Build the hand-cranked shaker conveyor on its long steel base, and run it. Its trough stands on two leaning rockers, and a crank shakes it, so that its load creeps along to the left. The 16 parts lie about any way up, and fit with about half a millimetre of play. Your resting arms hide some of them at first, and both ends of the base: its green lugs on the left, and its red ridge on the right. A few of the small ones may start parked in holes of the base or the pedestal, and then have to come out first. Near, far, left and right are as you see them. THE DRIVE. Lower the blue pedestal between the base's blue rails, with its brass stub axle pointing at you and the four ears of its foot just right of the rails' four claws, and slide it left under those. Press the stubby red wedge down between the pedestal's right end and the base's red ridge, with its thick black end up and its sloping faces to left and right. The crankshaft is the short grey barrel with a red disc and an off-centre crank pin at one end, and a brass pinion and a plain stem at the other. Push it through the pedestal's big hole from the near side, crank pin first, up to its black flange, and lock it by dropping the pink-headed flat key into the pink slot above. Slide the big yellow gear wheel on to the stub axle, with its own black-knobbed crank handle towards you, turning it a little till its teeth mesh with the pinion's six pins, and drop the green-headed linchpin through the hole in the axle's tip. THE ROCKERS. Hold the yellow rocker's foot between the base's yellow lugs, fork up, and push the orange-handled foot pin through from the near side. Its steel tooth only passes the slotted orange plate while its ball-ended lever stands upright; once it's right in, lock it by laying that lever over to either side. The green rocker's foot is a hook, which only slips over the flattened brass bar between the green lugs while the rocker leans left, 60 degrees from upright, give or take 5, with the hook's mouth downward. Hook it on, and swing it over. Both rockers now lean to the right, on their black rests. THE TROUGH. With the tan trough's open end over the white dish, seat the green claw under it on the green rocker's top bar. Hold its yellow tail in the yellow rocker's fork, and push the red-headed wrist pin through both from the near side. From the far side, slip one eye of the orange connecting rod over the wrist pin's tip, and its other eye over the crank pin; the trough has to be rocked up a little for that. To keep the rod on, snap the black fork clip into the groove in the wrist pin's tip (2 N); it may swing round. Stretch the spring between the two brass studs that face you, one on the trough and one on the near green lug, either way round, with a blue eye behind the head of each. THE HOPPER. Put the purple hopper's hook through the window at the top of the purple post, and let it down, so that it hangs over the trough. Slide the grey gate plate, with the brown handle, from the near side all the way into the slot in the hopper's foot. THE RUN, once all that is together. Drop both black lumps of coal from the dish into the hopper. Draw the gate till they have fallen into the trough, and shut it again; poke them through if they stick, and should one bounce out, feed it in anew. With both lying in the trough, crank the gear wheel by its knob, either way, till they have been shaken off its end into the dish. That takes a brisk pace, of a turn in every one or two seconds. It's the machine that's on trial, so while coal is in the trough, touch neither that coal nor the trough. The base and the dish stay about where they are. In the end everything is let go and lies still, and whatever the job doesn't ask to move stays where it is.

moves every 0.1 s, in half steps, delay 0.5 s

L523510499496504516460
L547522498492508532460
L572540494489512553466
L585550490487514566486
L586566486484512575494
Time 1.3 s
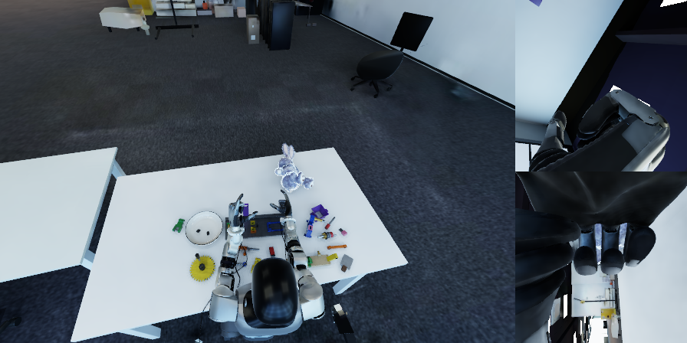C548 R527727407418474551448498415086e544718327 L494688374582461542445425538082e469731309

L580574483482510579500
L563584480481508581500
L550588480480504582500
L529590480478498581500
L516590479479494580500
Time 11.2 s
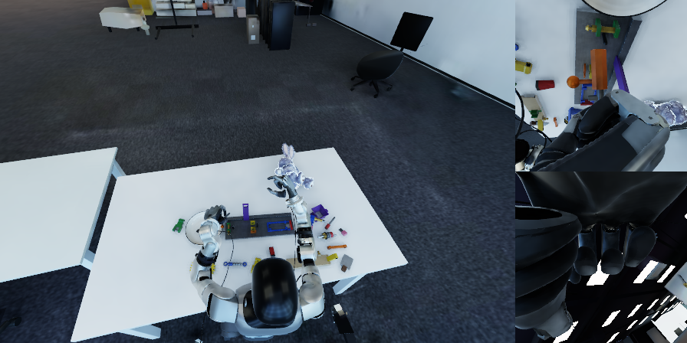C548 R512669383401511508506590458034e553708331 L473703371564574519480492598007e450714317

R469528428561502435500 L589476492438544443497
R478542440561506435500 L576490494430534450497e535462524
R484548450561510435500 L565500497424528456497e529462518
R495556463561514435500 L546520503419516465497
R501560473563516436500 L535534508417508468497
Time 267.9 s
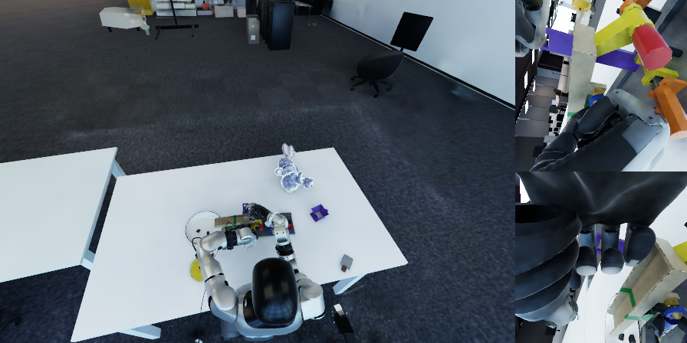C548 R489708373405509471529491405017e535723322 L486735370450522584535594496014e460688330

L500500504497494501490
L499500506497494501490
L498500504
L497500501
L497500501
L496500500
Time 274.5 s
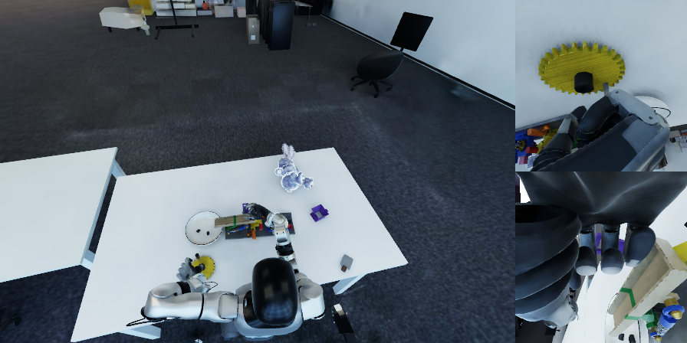C548 R489708373405509471529491405017e535723322 L438737329520574564407493536034e433675285

L497510485493498501500
L497510485493498501500
L499506490
L499506493
L500502496
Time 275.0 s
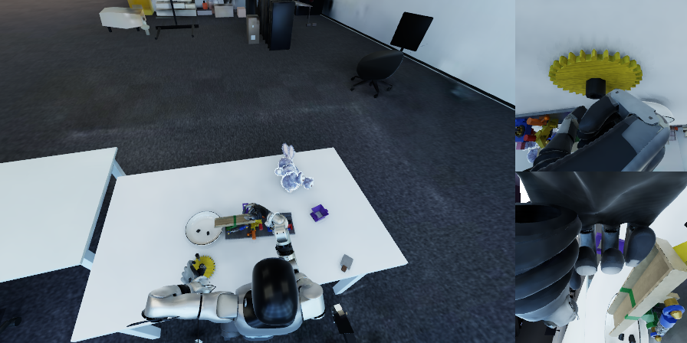C548 R489708373405509471529491405017e535723322 L440739330523569568406499533034e431679285

L500502496
hold
hold
hold
hold
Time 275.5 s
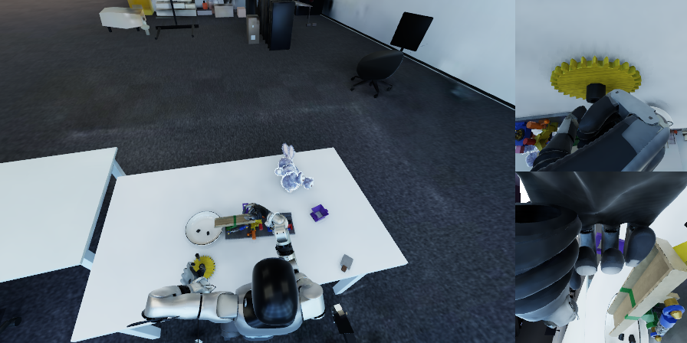C548 R489708373405509471529491405017e535723322 L440740328522571567405499532034e431679285

L503504504
L505510507
L505514507502502501500
L501512510
L501512510
L503512511
L503512511
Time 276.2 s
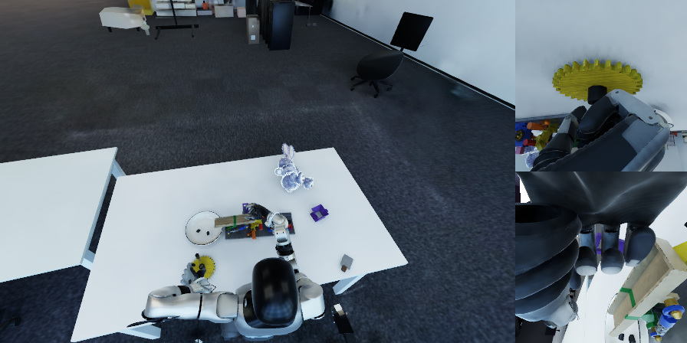C548 R489708373405509471529491405017e535723322 L441741328523571566405500532034e431680285

L503512511
L501512510
L502508508
L499502506
L499500506
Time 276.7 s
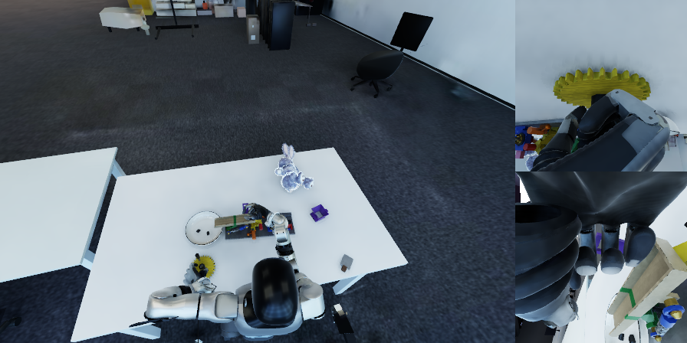C548 R489708373405509471529491405017e535723322 L442745329523571566405500533034e430685286

L497498505
L498498504
L500498504
hold
hold
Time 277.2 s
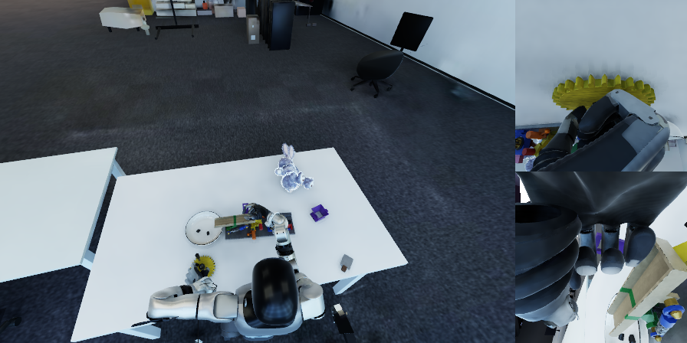C548 R489708373405509471529491405017e535723322 L443747330523572566405500532034e430689286

hold
hold
L500500500500500500490
L500500500500500500490
L500500500500500500495
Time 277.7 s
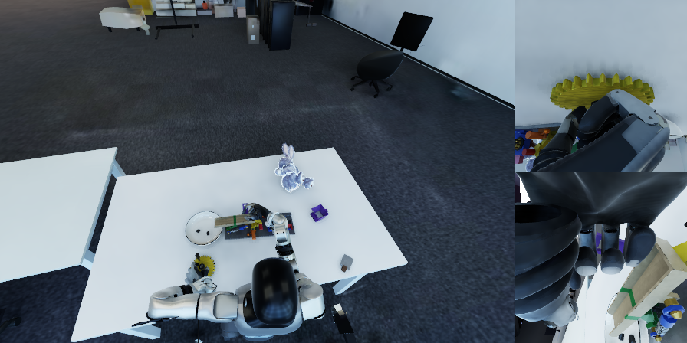C548 R489708373405509471529491405017e535723322 L443746330522571566406499533034e430689286

hold
L500500500500500500474
L500500500500500500474
L500500500501500498479
L500502500501500498479
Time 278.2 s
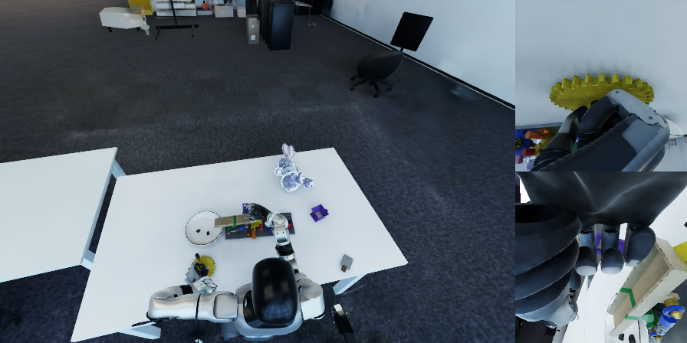C548 R489708373405509471529491405017e535723322 L443746330522571566406499533029e430689286

L500500500500500500479
L495490502
L490482506
L485468510
L485460515
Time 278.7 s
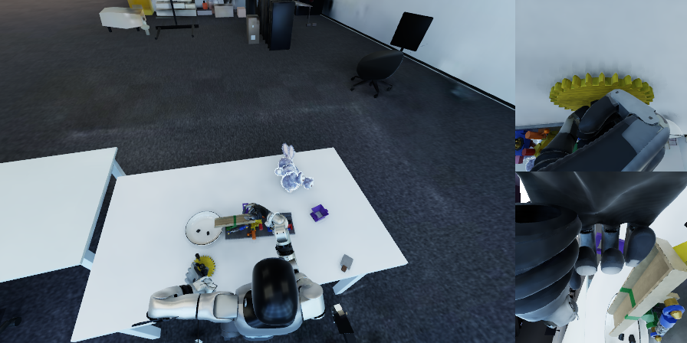C548 R489708373405509471529491405017e535723322 L443746330523571567406499533024e430688286

L490470510
L500488504
L504498500
hold
hold
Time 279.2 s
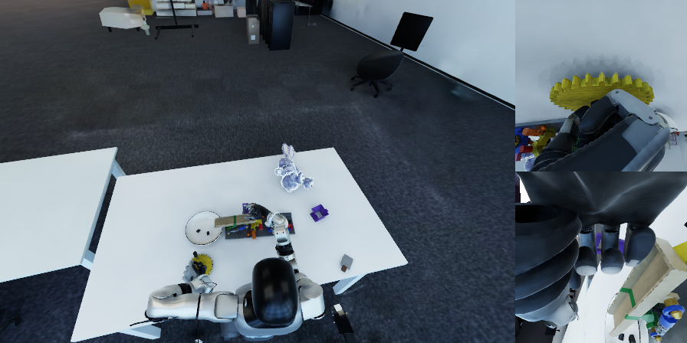C548 R489708373405509471529491405017e535723322 L439742332521572566406497533024e430684286

hold
hold
R522482505494504511500 L514480524511512497490
R543464512491508520500 L531460547523524495490
R581458519486514538500 L557432570536542493490
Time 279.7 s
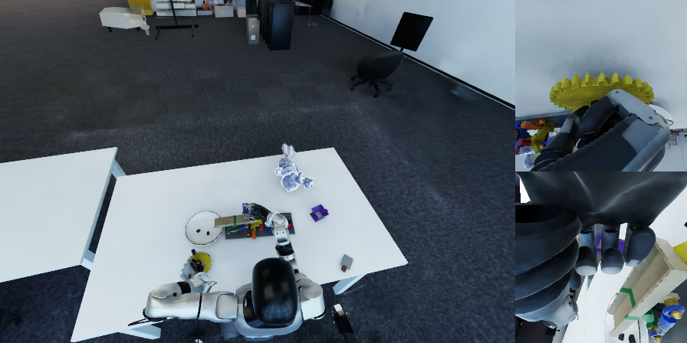C548 R489708373405509471529491405017e535723322 L439740333522571566406499533024e431680286

R605462521486518550500 L577418579542554491490
R628482520489522553500 L597408572544566490490
R639494517493526553500 L609406563543572492490
R639502508499530547500 L621404542543578496490
R632502500502530542500 L628406529542580498490
